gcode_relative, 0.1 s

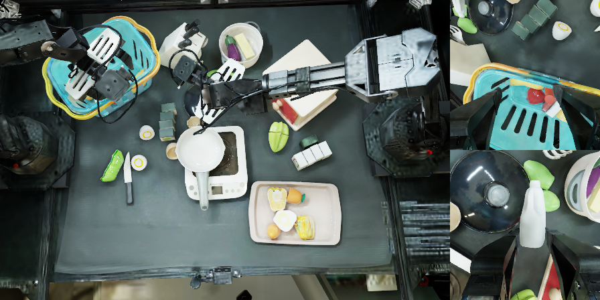R 126 -15 75, 44 -2 -90, 72 -58 37, 27. L 115 213 178, 7 -33 -94, -72 63 -28, 60. Camera -257 -11 935, 26 0 -97, -3 -100 0

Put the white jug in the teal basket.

T1 G91 G1 X-7.1 Y-1.6 Z6.1 A2.7 B4.2 C4.7 S0.2
T2 G91 G1 X-7.5 Y-19.1 Z10.3 A-4.5 B3.2 C3.9 S61.2
